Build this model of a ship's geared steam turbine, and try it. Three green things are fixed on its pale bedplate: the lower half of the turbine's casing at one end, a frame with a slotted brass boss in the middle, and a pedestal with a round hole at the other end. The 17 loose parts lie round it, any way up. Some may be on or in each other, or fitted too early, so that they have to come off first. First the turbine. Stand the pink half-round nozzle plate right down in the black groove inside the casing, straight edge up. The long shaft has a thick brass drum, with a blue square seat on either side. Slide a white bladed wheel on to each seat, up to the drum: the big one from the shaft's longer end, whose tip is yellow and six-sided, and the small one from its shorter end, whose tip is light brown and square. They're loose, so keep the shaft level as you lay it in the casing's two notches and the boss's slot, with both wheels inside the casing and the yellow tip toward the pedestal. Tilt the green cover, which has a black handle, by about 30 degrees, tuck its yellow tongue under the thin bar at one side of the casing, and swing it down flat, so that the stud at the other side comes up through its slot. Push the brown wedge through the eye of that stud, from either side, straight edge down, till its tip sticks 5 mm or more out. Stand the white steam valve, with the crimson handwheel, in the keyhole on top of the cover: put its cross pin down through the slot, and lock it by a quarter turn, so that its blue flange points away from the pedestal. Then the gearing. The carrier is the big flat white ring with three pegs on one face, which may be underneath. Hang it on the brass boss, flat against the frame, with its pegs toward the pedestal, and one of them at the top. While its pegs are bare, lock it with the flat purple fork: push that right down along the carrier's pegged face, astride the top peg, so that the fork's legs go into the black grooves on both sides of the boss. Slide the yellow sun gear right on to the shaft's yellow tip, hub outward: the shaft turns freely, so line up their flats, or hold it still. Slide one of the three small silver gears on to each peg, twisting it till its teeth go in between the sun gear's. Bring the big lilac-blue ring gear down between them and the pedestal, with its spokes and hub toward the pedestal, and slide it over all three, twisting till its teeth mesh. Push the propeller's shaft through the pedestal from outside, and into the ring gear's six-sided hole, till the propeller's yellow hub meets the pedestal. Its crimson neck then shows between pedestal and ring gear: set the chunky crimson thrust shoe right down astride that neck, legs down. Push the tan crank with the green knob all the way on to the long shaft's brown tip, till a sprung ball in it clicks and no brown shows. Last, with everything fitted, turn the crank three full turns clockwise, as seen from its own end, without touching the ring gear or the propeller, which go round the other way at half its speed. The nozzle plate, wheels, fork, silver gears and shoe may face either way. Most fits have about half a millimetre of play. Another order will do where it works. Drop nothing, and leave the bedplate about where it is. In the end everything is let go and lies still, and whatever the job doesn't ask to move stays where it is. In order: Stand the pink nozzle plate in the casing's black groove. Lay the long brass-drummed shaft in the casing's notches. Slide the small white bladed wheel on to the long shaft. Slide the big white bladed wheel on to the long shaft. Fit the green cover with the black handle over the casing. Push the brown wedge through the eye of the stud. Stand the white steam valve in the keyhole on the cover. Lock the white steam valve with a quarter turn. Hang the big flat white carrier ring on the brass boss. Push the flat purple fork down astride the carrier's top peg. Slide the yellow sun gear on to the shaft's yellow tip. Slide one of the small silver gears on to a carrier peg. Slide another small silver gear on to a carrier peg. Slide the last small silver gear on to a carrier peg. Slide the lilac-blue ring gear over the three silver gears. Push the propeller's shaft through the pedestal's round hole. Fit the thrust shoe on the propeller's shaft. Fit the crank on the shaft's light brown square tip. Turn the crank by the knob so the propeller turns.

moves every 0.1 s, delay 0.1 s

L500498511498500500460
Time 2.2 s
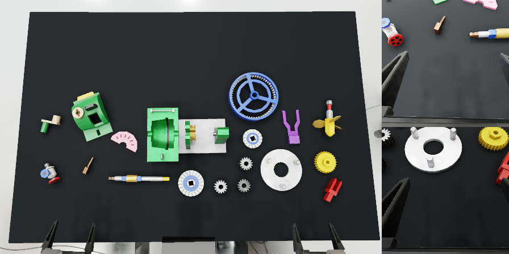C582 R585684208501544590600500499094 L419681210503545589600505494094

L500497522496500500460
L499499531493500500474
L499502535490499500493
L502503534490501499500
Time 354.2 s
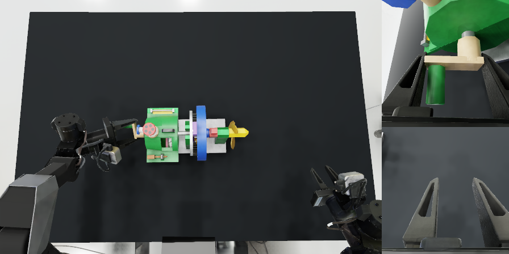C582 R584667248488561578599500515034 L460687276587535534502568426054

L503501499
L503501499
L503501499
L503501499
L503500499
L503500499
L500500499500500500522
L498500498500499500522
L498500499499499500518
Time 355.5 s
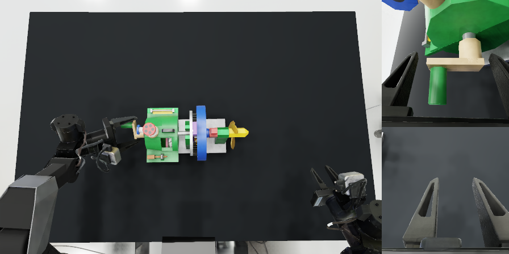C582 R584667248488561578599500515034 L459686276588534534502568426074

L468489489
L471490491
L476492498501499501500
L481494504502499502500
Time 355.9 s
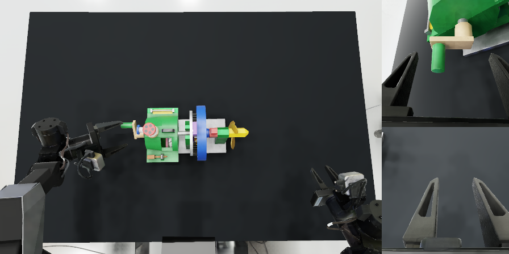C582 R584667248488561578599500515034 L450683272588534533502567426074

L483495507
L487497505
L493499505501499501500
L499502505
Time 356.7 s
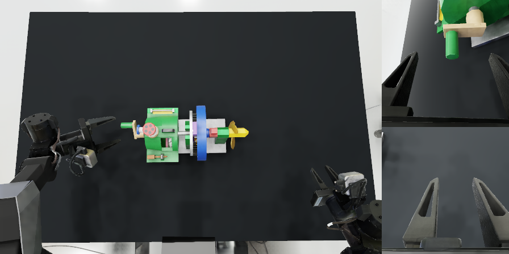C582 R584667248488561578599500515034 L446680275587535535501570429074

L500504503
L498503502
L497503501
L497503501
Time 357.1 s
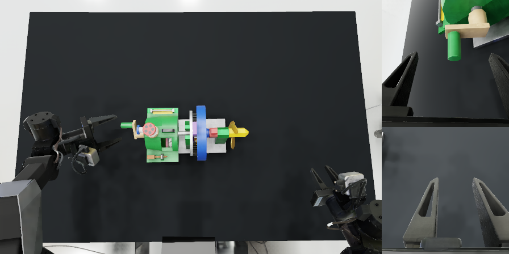C582 R584667248488561578599500515034 L447681276587535535500571429074

L498503501
L498503501
L498502500
hold
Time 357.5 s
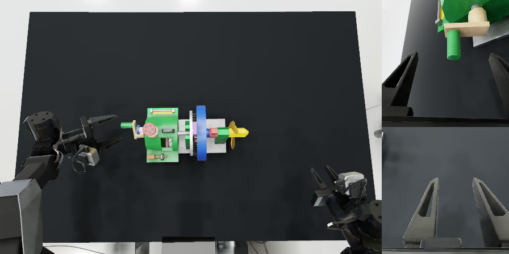C582 R584667248488561578599500515034 L447681276587535535500571429074

hold
hold
L502502500500499500461
L505504501499499500461
L507505500499500500475
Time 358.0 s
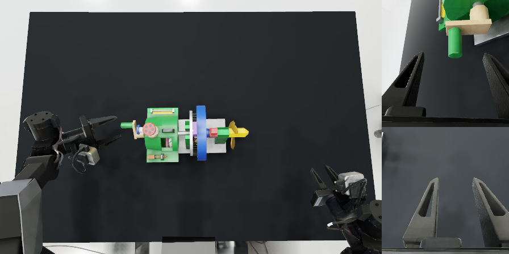C582 R584667248488561578599500515034 L447681277586535536501571429061

L506503499499501500494
L506503500
L507503502
L508503502
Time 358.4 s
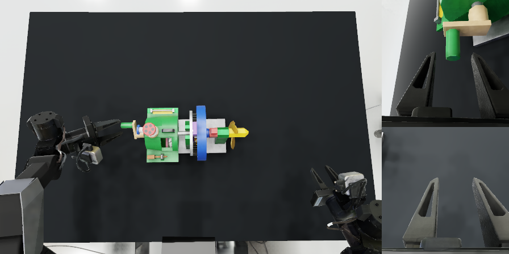C582 R584667248488561578599500515034 L448683277586536537501570429036

L509503502
L509503502
L509503502
L508503503
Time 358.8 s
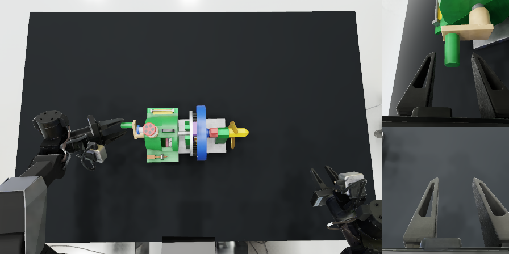C582 R584667248488561578599500515034 L451684278586536536501570428036

L508502503
L508501504501500500500
L506500503
L504500501
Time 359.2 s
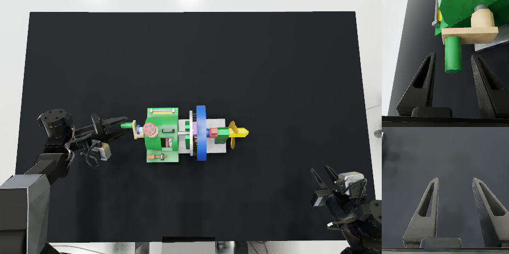C582 R584667248488561578599500515034 L453685280586537537501570428036

L502500500
L502499500
L502499500
L502499500
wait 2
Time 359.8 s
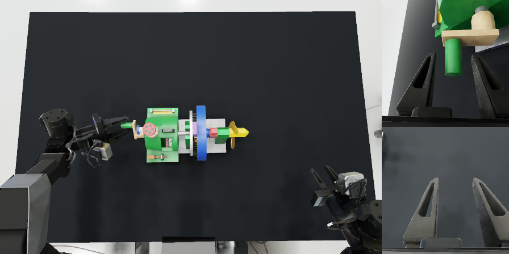C582 R584667248488561578599500515034 L453685280586536537501570429036

L501500500500500500465
L500500500500500500465
L500500499500500500479
L500500500500500500486
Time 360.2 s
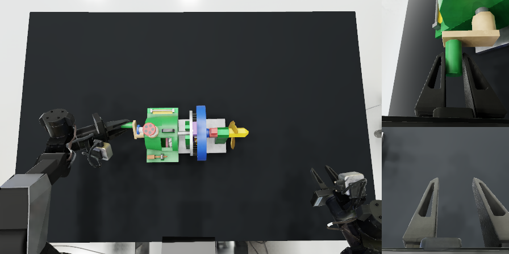C582 R584667248488561578599500515034 L454685280586536537501570429016

L500500500500500500486
L500500500500500500486
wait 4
L500497495
L501494491
L500491487
L499489483
L500493479
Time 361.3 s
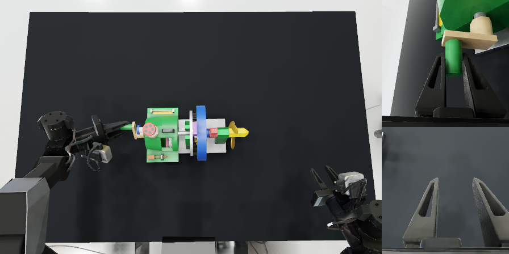C582 R584667248488561578599500515034 L454683278585536537501571429015

L500497476
L500504476
L500509477
L501516481
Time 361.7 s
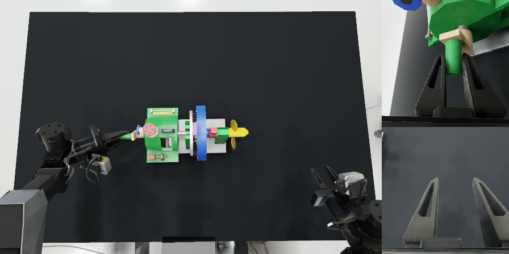C582 R584667248488561578599500515034 L454683271585536538501571430015

L502521484
L501524489
L501528493496500499490
L501528501496500500490
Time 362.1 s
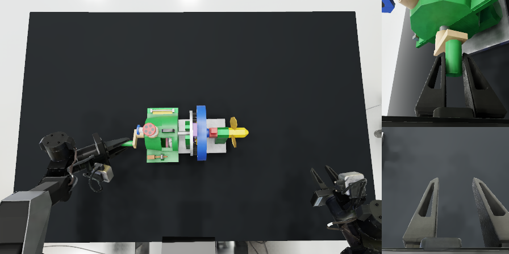C582 R584667248488561578599500515034 L454687267585535538501573432015

L501527508
L500522514
L500517517
L500511520
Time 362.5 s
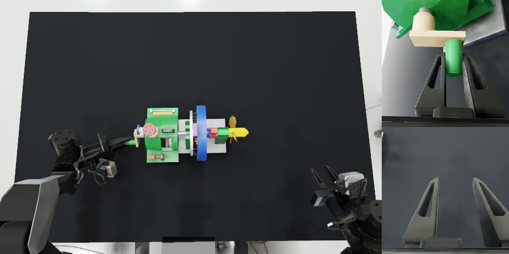C582 R584667248488561578599500515034 L454697269586536537501570428016

L500505522
L500498522
L500494521
L500486518
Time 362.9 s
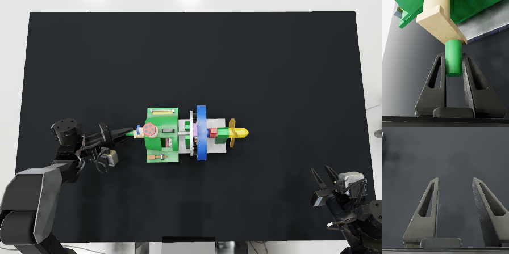C582 R584667248488561578599500515034 L454698276586537536501569427016

L499479516
L499475511
L499472508504501500490
L500471500504501499490
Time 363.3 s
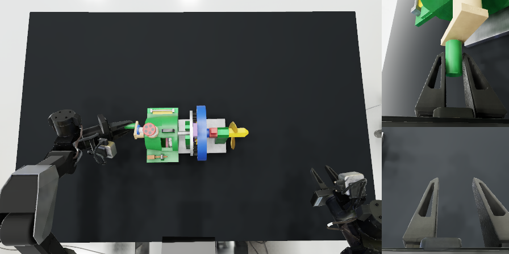C582 R584667248488561578599500515034 L454693281585538536501567426016

L500473493
L500476486
L501478481
L501485477
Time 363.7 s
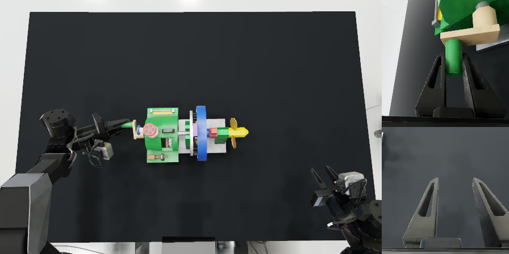C582 R584667248488561578599500515034 L453686280585537538501571429016

L501490475
L501498474
L501504474
L501512477
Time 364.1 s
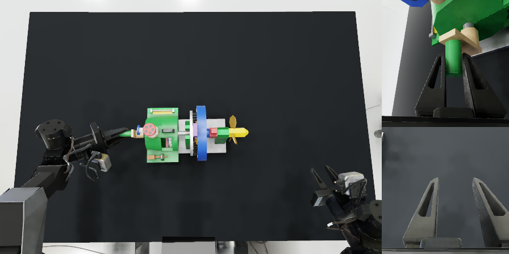C582 R584667248488561578599500515034 L454682273585536538501572430015

L501518480
L501522485
L501526489496500500490
L501528496495500500490
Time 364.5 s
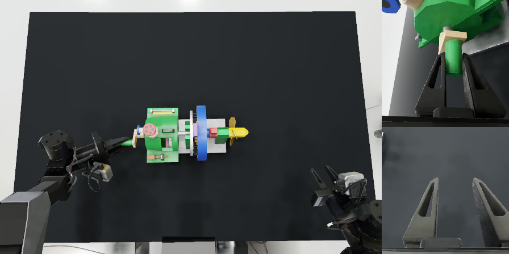C582 R584667248488561578599500515034 L454687267586535538501573432015

L501528502496500500490
L500524510
L500520515499500500490
L500515519
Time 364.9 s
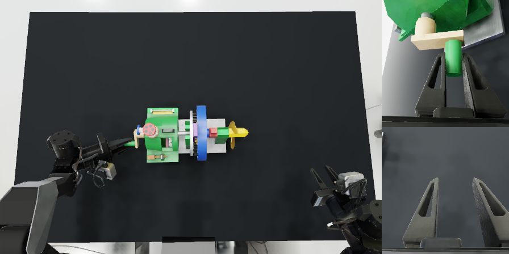C582 R584667248488561578599500515034 L454695268586536536501570429015

L500511521
L500504522
L500498522
L500490520
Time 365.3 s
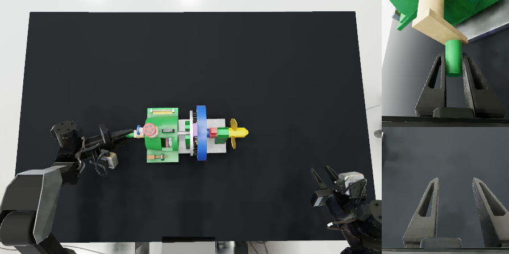C582 R584667248488561578599500515034 L454698274586536536501570429015

L500484519
L500479514
L499476511503500500490
L499473505504500500490
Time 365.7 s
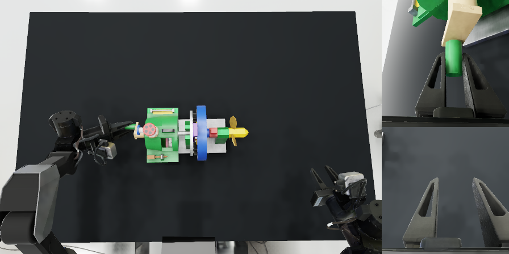C582 R584667248488561578599500515034 L454695280586537536501568427016

L499471500503500500490
L500473492
L501475486
L501479481
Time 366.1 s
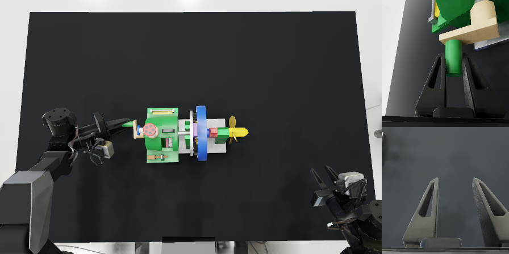C582 R584667248488561578599500515034 L454687281585537538501570429015

L501485477
L501493474
L501499473
L501507475
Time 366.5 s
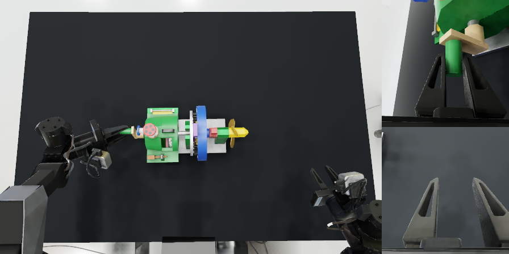C582 R584667248488561578599500515034 L454682274585536538501572431015

L500512477
L501518482
L501524485
L501527492497501500490
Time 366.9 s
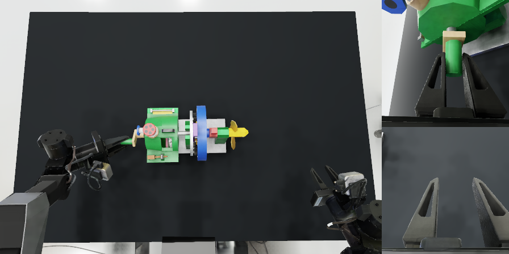C582 R584667248488561578599500515034 L454685268585535538501573431015

L501529496495500500490
L500528505496500500490
L500524512
L500519516
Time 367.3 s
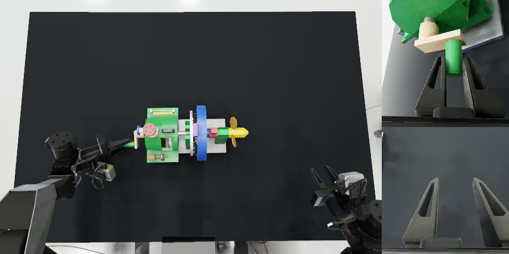C582 R584667248488561578599500515034 L454694267586536537501570429015

L500515519
L500508521
L500503522
L500496521
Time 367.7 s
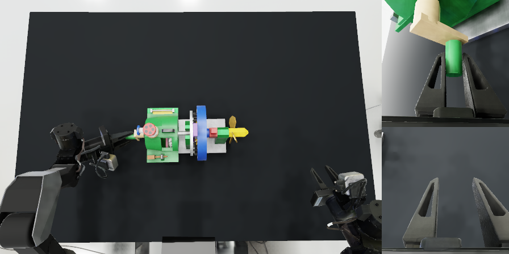C582 R584667248488561578599500515034 L454698274586536536501570428015

L500491520
L500484517
L499478515
L499475509503500500490
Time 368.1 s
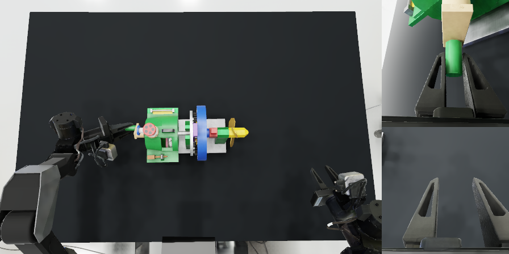C582 R584667248488561578599500515034 L454696280586537535501568426015

L499471505504500500490
L500472497503500500490
L500473491
L501477485
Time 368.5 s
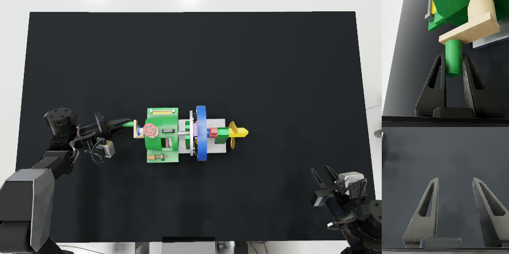C582 R584667248488561578599500515034 L454690281585538537501569428015

L501480483
L501488484
L501493486
L501496488
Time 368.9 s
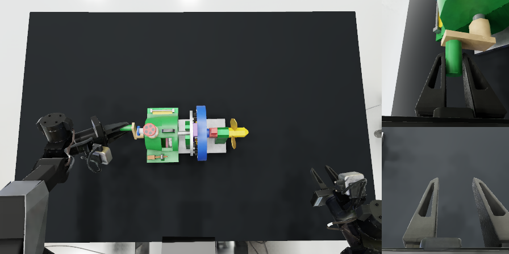C582 R584667248488561578599500515034 L454683278585537538501571429015

L501498491
L500499494
L500499496
L500499496
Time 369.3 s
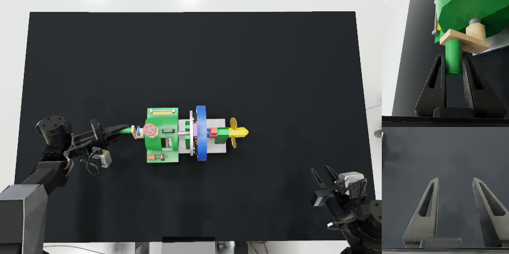C582 R584667248488561578599500515034 L454682276585537538501571430015

L500499496
L500500496
L500499497
L500499498
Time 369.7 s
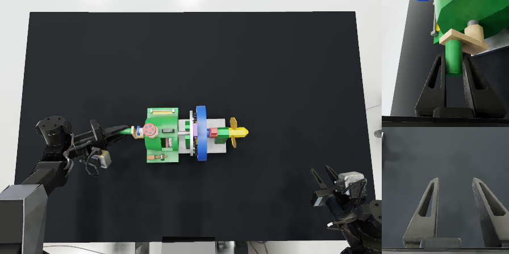C582 R584667248488561578599500515034 L454682275585537537501570429015

hold
hold
hold
L500499501500500500522
L499499502500499500522
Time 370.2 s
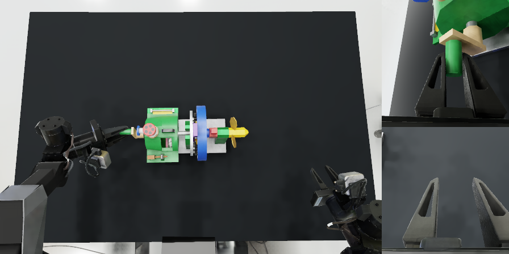C582 R584667248488561578599500515034 L454682275585536537501570429017

L499500502500499501517
L499500503
L490497498
L482494492501500500500
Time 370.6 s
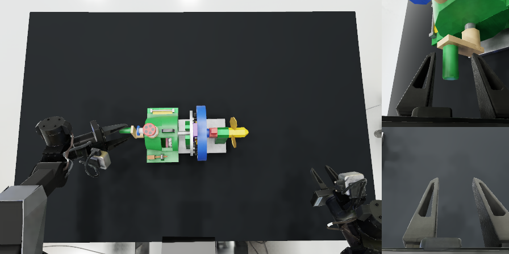C582 R584667248488561578599500515034 L453682274586537536501569428036

L469485491
L461479491
L462475498501497502500
L467472504501497502500
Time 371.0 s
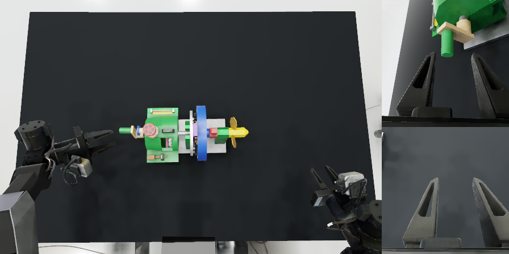C582 R584667248488561578599500515034 L445678269587535534501569427036

L474476506
L478480507
L486491507
L493499506
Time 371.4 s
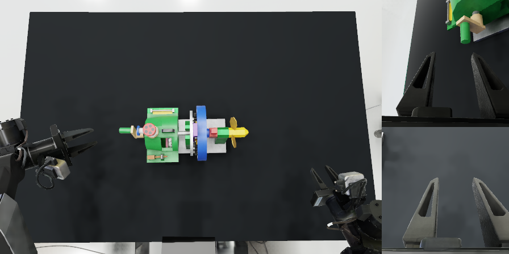C582 R584667248488561578599500515034 L434667269586536536501570429036

L497503503
L498503502
L498503502
L498503503
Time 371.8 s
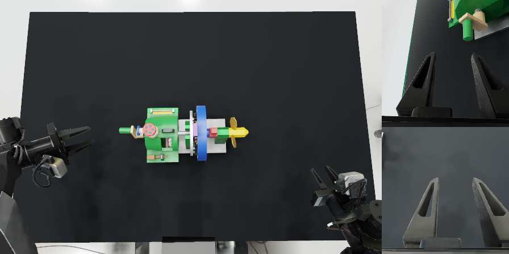C582 R584667248488561578599500515034 L434666270586536536501570428036

L498502502
L499502501
hold
hold
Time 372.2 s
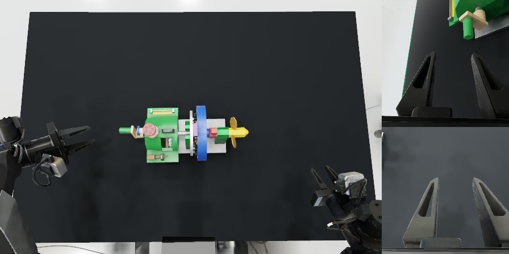C582 R584667248488561578599500515034 L433667270586536537501570428036

hold
hold
hold
hold
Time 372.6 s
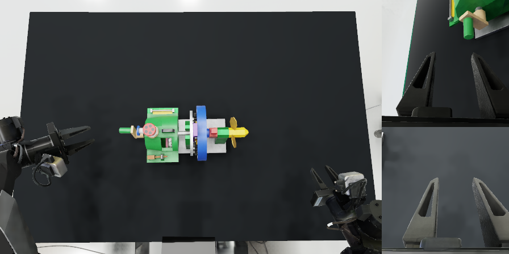C582 R584667248488561578599500515034 L433667270586536537501570428036

hold
hold
hold
hold
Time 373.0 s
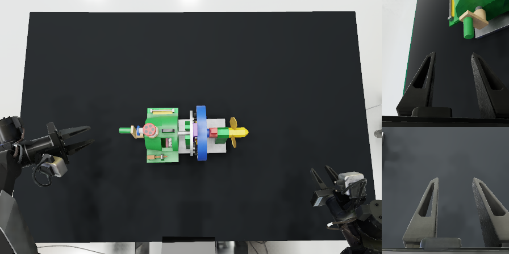C582 R584667248488561578599500515034 L433667270586536537501570429036

hold
hold
hold
hold
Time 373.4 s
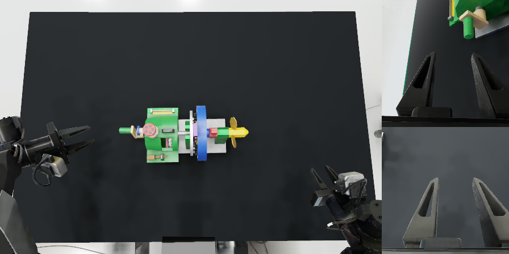C582 R584667248488561578599500515034 L433667270586536537501570429036

done
